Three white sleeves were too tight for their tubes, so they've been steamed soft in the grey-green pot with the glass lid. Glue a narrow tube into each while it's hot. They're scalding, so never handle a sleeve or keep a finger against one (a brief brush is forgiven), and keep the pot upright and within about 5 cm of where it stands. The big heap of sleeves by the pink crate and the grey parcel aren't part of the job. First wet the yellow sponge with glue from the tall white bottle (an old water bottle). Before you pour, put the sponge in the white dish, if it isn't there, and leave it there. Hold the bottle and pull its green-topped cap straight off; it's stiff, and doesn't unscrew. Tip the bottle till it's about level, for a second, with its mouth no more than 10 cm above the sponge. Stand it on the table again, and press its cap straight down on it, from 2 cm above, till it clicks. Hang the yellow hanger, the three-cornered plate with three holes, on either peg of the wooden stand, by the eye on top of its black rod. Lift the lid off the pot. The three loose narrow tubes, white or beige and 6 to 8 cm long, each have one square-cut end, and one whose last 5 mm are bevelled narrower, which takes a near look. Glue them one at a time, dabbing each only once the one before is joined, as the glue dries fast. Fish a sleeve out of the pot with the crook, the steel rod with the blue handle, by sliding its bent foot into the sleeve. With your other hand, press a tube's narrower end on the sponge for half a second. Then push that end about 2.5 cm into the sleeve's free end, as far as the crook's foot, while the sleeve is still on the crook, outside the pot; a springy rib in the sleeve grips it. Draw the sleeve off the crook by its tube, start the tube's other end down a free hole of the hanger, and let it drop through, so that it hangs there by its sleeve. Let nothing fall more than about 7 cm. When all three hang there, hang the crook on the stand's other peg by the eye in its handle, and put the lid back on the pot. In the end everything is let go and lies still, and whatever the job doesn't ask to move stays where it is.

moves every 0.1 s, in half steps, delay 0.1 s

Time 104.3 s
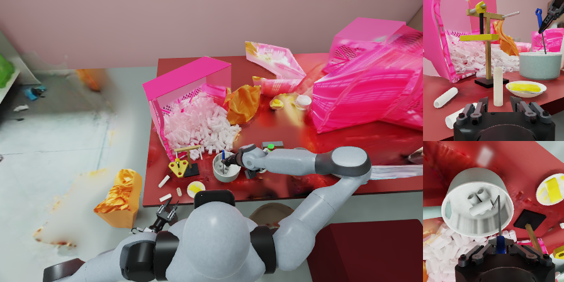C555 R513770403461583540419490442015e617664340 L454803361544514589590501455039e374727262

R502504502 Le508506481
L496498501
hold
hold
hold
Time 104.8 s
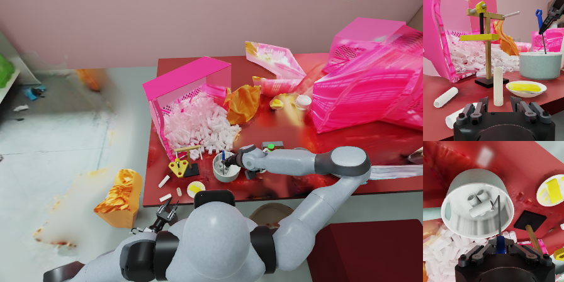C555 R513771403462583540419490442015e617665340 L454803361544514589590501455039e375728260

hold
R499506492 L508500515
R496512482498500500490 L514502530
R495520480 L517498540
R497526490 L515500538e519532491
R499524496 L517500538e522534487
R500518498 L513502539
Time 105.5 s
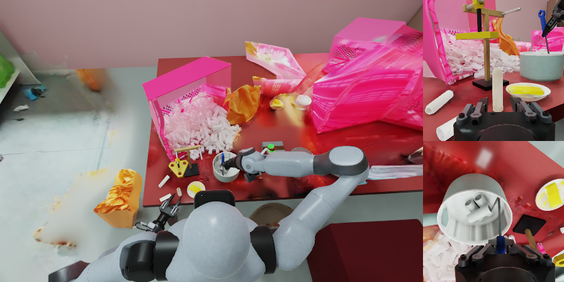C555 R513775401462583540419490442015e617666341 L458803368545514588589500455039e377732260

R501508506500506500490 L507502523502500502460
R499504510500514500490 L502498512502500502460
R498500512500524500490 L500500502500500500472e508508485
R495498511500530500490 L500498502500500500485e512508482
R495498509500530500490e483520522 L498498500500500500485
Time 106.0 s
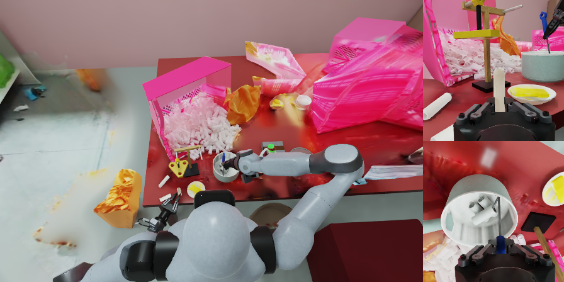C555 R514777405468583545411491454015e614668344 L460804372544514589589501455016e380736258

R495500509500532502490e483524522 L500498500502500500485
R497500510498532502490
R498500512498530500490
R503498522500528500490 Le510508485
R507500525500526502490 Le512508480
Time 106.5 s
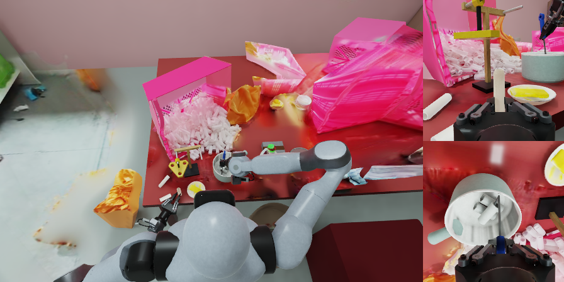C555 R515777410484584552402490484015e608671351 L460803372545513589589501455016e381737256

R509498525500520502490
R509498525500516500490
R503488510506508497490
R497478496513502494490e495504505
R492470483515498494490e495500505 Le512508482
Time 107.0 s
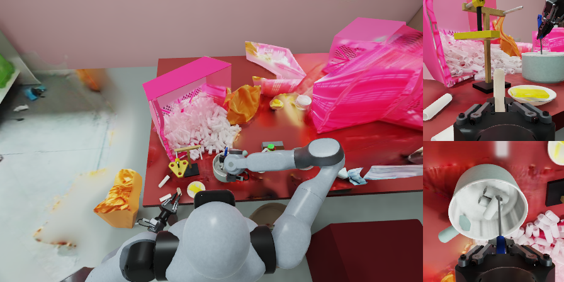C555 R517775415491582557400492496015e604672354 L460803372544513589589501455016e382738254

R489472479512498496490 Le514508480
R492478485510498497490
R494482489510498497490
R496484488508498497490
R496486488506498497490
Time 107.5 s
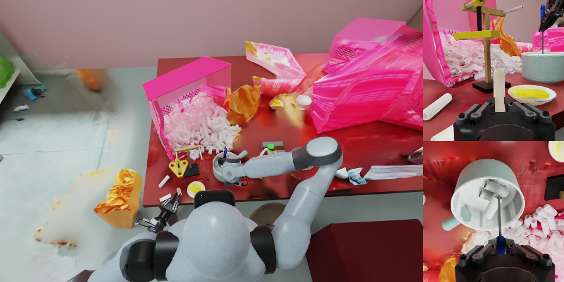C555 R516770411494576565400496495015e602671355 L460804372544513589589501455016e384739252

R499488492506500497490 Le512506484
R499488492 Le514508482
R497488492504498497490
R497486494506498497490
R497490494
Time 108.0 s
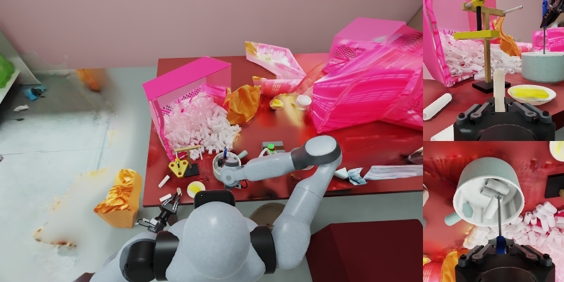C555 R516767410496573569400499495015e601669355 L460804372544513589589501455016e386740250

R499496496
Re492490501 Le507504491
Re492490501 Le507504491
hold
hold
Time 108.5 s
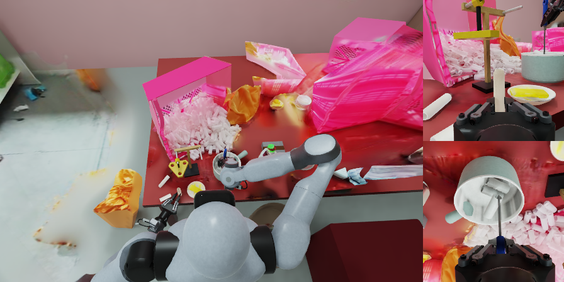C555 R516766409496572569400499495015e600667355 L460804372544513589589501455016e386739249

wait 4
R500464488510500497490 L500466502501500504490
R503430477519500493490 L502430502501500510490
R495434464517490494490 L508438503505502522490
R495454458514482496490 L514472502504504534490
R495478450510472497490 L512492502503504538490e499492492
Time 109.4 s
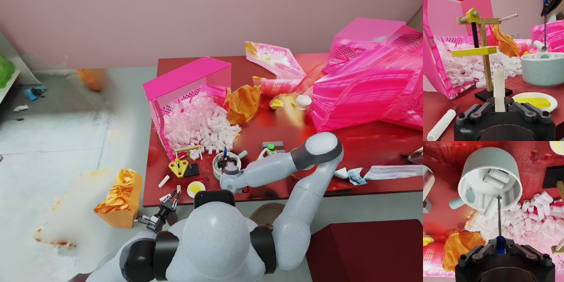C555 R515754403494564577401504489015e601662352 L460796372542520588588517455016e382734248

R491496445506466499490 L511490505505504538490e501496494
R492504442502464500490 L509490505507502535490
R495504444502464500490 L511490505507504535490
R495506448504464499490 L513492504507504537490
R497510450504464499490 L513490506509504537490
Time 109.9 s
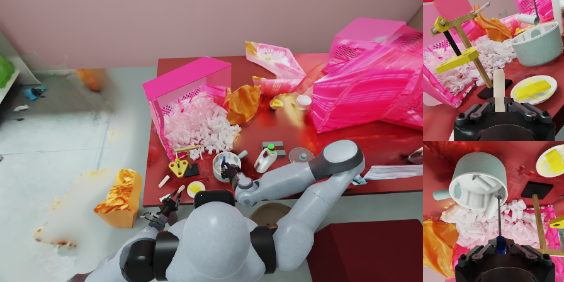C555 R511753389468559574410505456015e613660341 L462797373536530588574548454016e382733249

R500514456502466500490 L515490506509504535490
R503516461502466500490 L513490506511504535490
R504520467502466498490 L513488506513504535490
R508524473502468498490 L513490506511504535490
R510526483502468500490e544522436 L513490506513504535490
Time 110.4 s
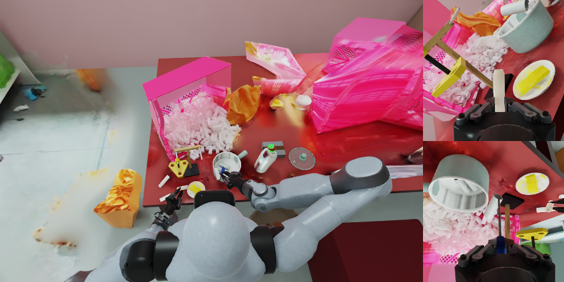C555 R510756378446558561428506431015e626661326 L463796374529533590554572457016e382735251

R512530486500466500490e537522445 L515488506515506534490e511518505
R515534492502468500490 L513492504515504534490e512518502
R518536496502468498490 L511492507515504534490
R515536494502466498490 L513492506515506534490
R516534498502466498490 L511492507517506534490
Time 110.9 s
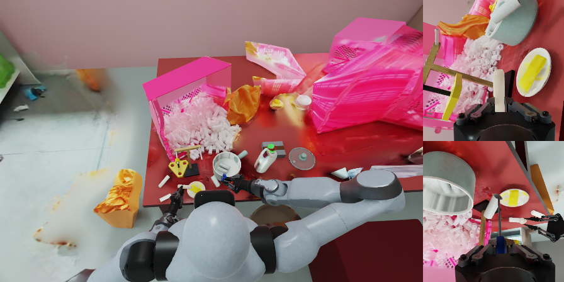C555 R511764371429557541455507411015e632664318 L465795376522529593525591466016e384739253

R515538494502466498490 L513494504516508532490e514518498
R515538494502466498490e490508530 L513496504516508532490e517520492
R512526500502482498490 L507496505516506532490
R507510509 L509498505517506534490
L513496504519508534490e515516494
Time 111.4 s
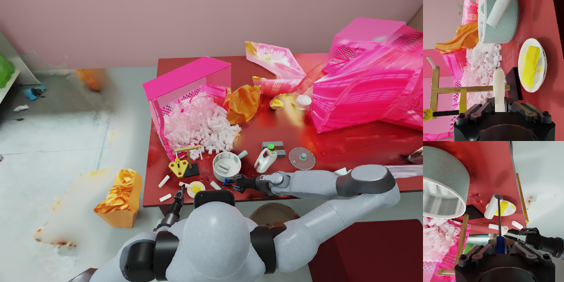C555 R514771368422558523478508403015e630664322 L467793378520519596490598482016e386743254

L515494504520510532490e522518483
L509498505518510530490
L507498505518510532490
L511494505520512532490e515512490
L513496504520512532490e521514479
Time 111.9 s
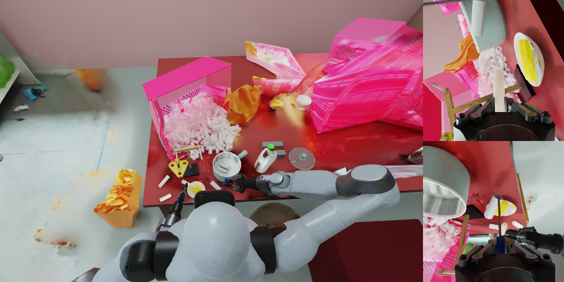C555 R514771368421558523478508403015e630664322 L470791380526507596460592504016e388745254

L505500505518510530490
L509500505518512530490
L513498504520514532490e511508492
L512498502520516532490e518512484
L506500503518514530490
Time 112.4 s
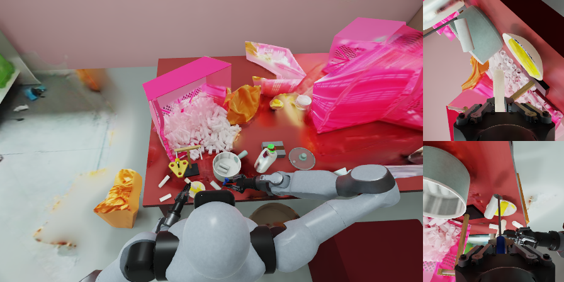C555 R514771368421558523478508403015e630664322 L472790381537499593439575526016e391747252

L507500505518514530490
L513500504518518530490e503504506
L515500504520518530490e506506501
L509500505520516528490
L511500505518518530490
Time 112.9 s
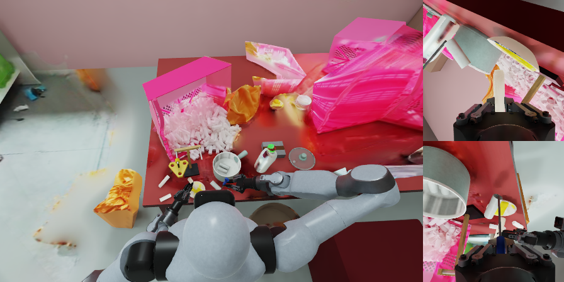C555 R514771368422558523478508403015e630664322 L475790382551495586427550547016e391748253

L513498504518518530490
L514498502520518530490e497502510
L514504500518518526490e507508505
L505508505513512521490
L503518506508508513490
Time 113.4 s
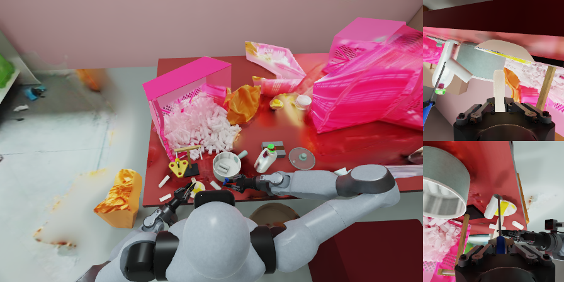C555 R514771368422558523478508403015e630664322 L477790382564496577426525563016e390748256

L503524504503504506490
L502524502
L504518499e521518491
L502514500e522518487
L498514500
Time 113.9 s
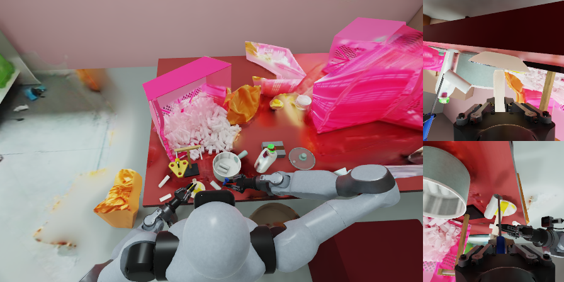C555 R514771368422558523478508403015e630664322 L478794383566497575427520565016e392751257

L498514500
L500512500
L502512500
L502510500e519514491
L502508500e517512490
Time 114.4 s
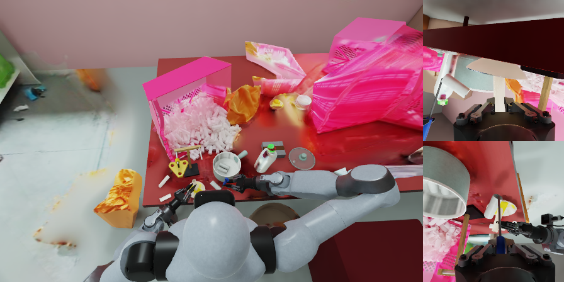C555 R514771368422558523478508403015e630664322 L477797383566497575427520565016e395753256

L498508498
L498506498
L500506498
L500506498
L500506498
L500506498
L500506498
L500506498
L500506498
L500486498
L500464498
L504450503497498492490
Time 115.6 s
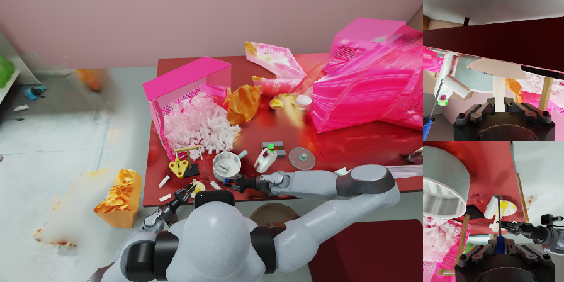C555 R514771368422558523478508403015e630664322 L477796383566498575427521565016e396753254

L511442511492496483490
L518460514484496474490
L522470515482494468490
L522480517481492466490e533526494
L524480517481492466490
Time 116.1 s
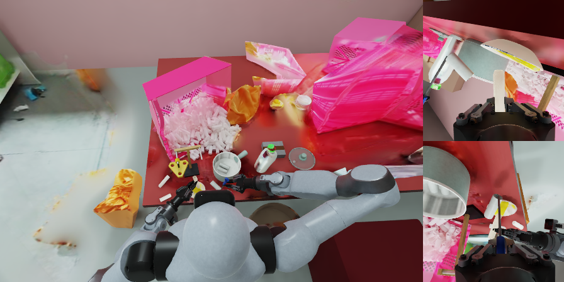C555 R514771368422558523478508403015e630664322 L481790385561497579431546556016e398754253

L520480517480492468490
L519480520480492468490
L520478517481494466490
L519480520479492466490
L517480520482492470490
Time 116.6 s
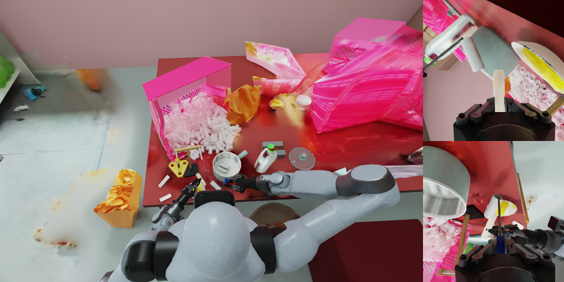C555 R514771368422558523478508403015e630664322 L486790388556498583443572540016e405759251

L516478516487494476490
L512482515489494479490
L506482511496496488490
L506482511496496488490
L506484513492496485490
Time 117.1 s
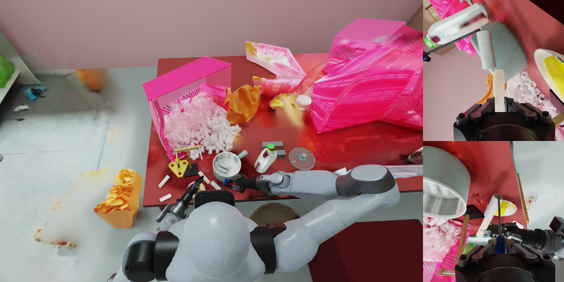C555 R514771368422558523478508403015e630664322 L490789390552499586456585527016e411762250

L510482513489496481490
L506482513492496483490
L503482510499496490490
L499484508
L497486506
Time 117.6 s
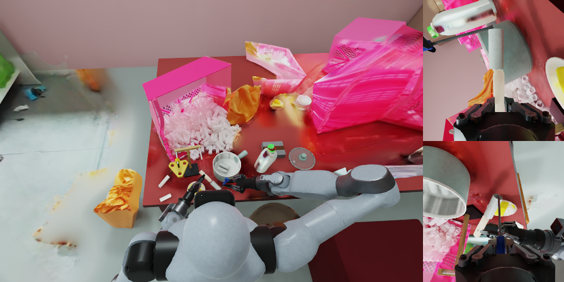C555 R514771368422558523478508403015e630664322 L492788391550500587464591520016e413763250

L499488504
L499488504
L499490504
L499490504
L499490504
L501492504
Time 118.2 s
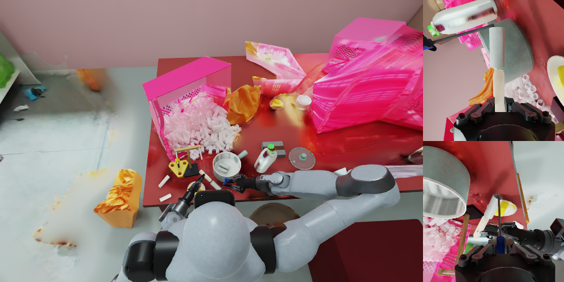C555 R514771368422558523478508403015e630664322 L492787391550500587464591521016e414764250

L500494502
hold
hold
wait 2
L497504496
L497508492502498502490
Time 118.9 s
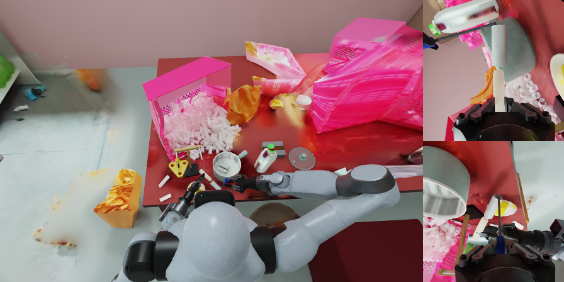C555 R514771368422558523478508403015e630664322 L492786391549499587464591521016e414764250

L499510492
L505512491
L511508490
L513510488
L513510490
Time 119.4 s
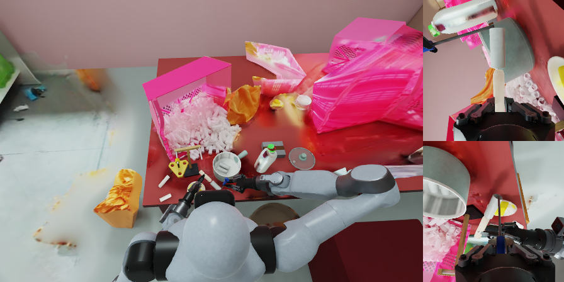C555 R514771368422558523478508403015e630664322 L492787390548498588463590522016e414764249

L513510490
L513510490
L513510488
L513510488
L515510488
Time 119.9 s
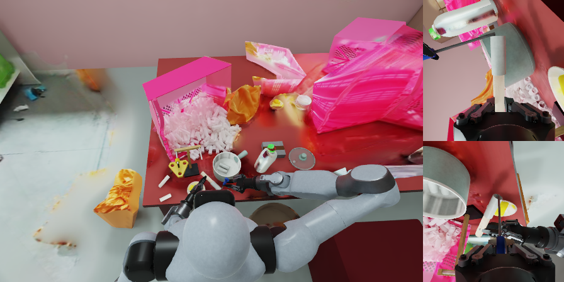C555 R514771368422558523478508403015e630664322 L494788389548498588463590522016e416764248

L515512488
L515512488
L516512486
L516512486
L511510490
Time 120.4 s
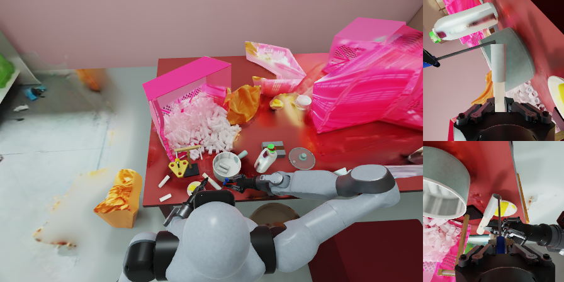C555 R514771368422558523478508403015e630664322 L497790387548498588463590522016e417764247

L507508493
L505506495
L505506495
L505506495
L505506495
L503504496
L501504496
L502502498
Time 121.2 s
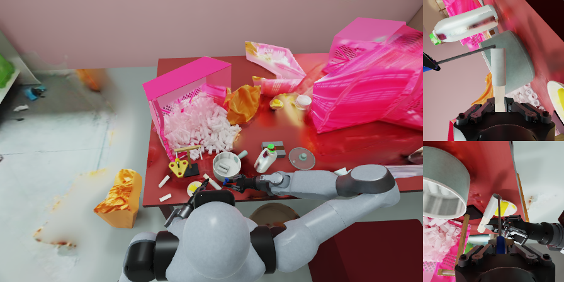C555 R514771368422558523478508403015e630664322 L497790386548498588463590522016e417764247

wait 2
L496494503
L491484507
L472474520
L458466532
L452466537
L456468534
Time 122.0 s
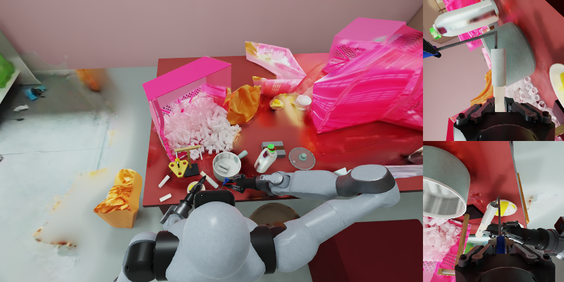C555 R514771368421557523478508403015e630664322 L492786389549499587464591521016e414763248

L474470516498506484490
L490464499496510470490
R502478518497498492490 L495472493496510470490
R505454536496498482490 L495480495497508474490
R503434550499498480490 L495484495495508476490
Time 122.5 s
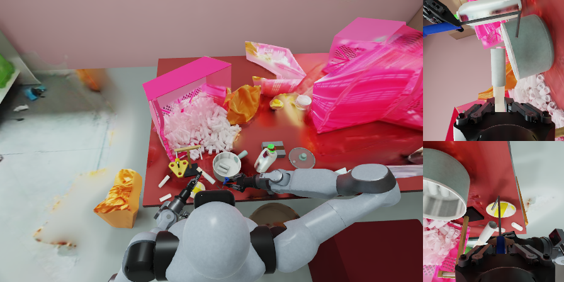C555 R515767371425563521479507403015e628660322 L489779390554491584485597520016e411762250

R500456530500498488490 L496490497498504486490
R505466538500498486490 L496486497498504486490
R514468549495498480490 L497480494497508478490
R512458561499496480490 L497480494497508476490
R517476564498496482490 L496482497497508478490
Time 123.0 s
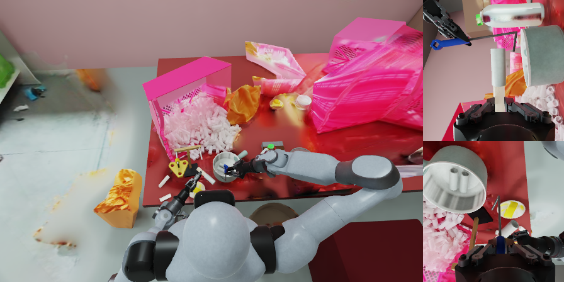C555 R517758381435574517482507402015e621649324 L490775388557483580504598517016e411762250

R521490570496496482490e460478536 L497478494497508476490
R526498575495498480490e461486539 L496478497497508476490
R524500575498498482490 L497478496497508476490
R524502575496498482490 L497478496497508476490
R528504577495498480490 L497478494497508476490
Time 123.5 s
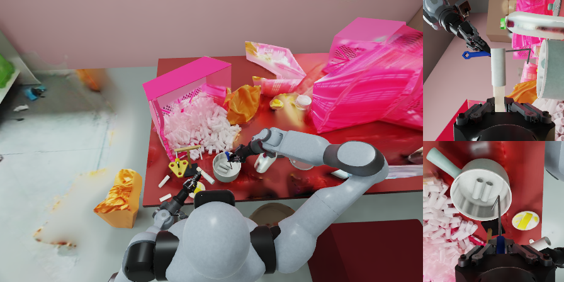C555 R522757396446584512486505401015e611643331 L490770386559474577524596513016e412763251

R517502552498498488490 L497488496498504486490
R507500521 L499484494495506480490
L499474490494510469490
L499474490493512465490
L499478490493514465490e489502522
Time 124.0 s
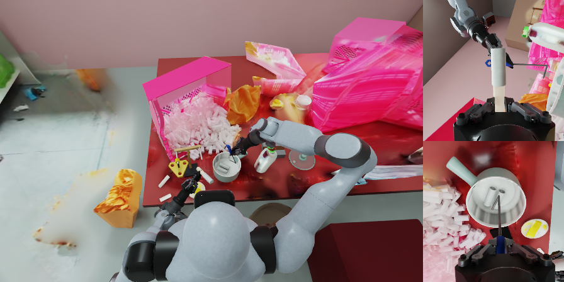C555 R524757404452587510487504401015e605642337 L490765384558465574546589506016e413764252

L497480490493514465490e481498527
L497486490493514465490
L497490490493514465490
L495492491491514465490e480498531
L493494493491514465490e469492538
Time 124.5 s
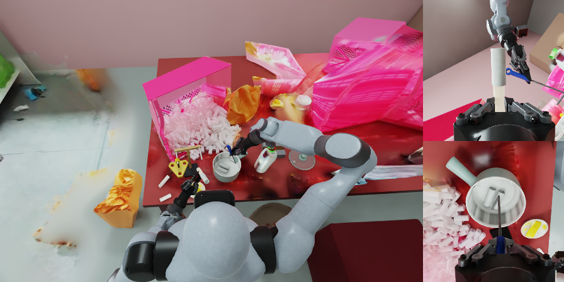C555 R524758404452587510488504401015e605642337 L490760380552451569573568494016e411764256

L497496490492516467490
L496498497488510471490
L490496501484504474490e476490519
L489490511478498483490e461478513
L492490519473492492490
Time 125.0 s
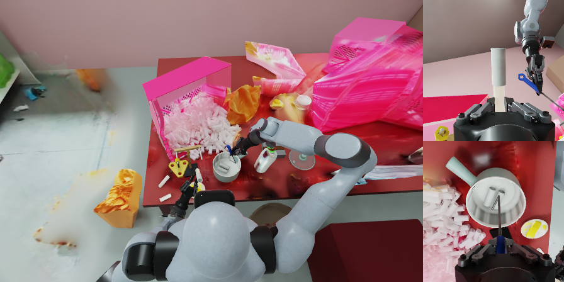C555 R524758404452587510488504401015e605642337 L487759380543446573587545481016e406763261

L489484522471486496490
L486490520469484498490
L478492517470482502490
L472496516470480504490
L469498512468478504490
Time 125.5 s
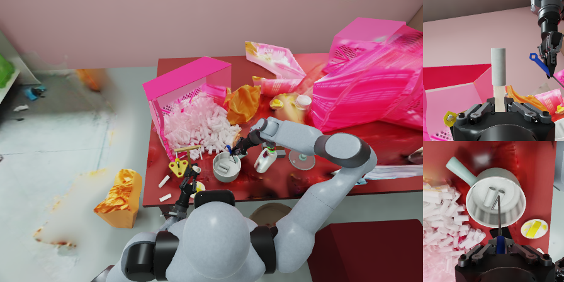C555 R524758404452587510488504401015e605642337 L483759386530470590590539483016e401758257

L469500510470478504490
L471498510470478504490
L469502512471478506490
L472496514472478504490
L470500518472478504490
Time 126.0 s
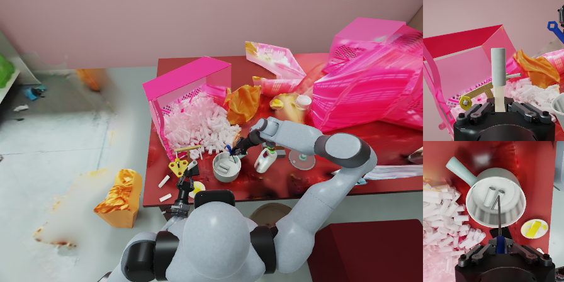C555 R524758404452587510488504401015e605642337 L475762390509502600591541491016e405759252

L474500530480474501490
L477498537490472501490
L488502532496480501490
L493506527498486500490
L493506525500486500490
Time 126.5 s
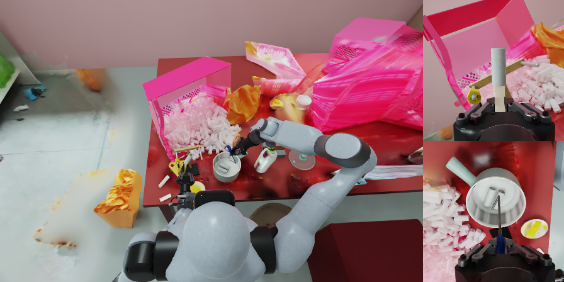C555 R524758404452587510488504401015e605642337 L470763397490513599591542504016e418767255

L495504523500488500490
L496506519500490500490
L496502515500492500490
L498504512500494500490
L496500513502494500490
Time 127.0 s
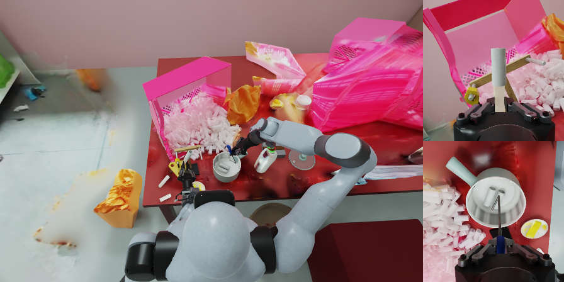C555 R524758404452587510488504401015e605642337 L470764401482513598590542511016e425771258

L496502515500492500490
L498502514500492500490
L499500508
hold
hold
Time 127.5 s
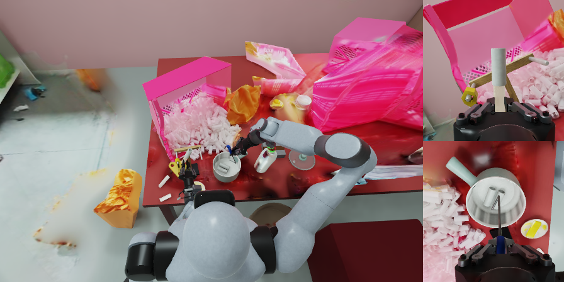C555 R524758404452587510488504401015e605642337 L469765404478513597590541515016e430773261

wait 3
L500502500
L500508498
L502512498
L502516498
L506512499e491500509
L512508500e492500515
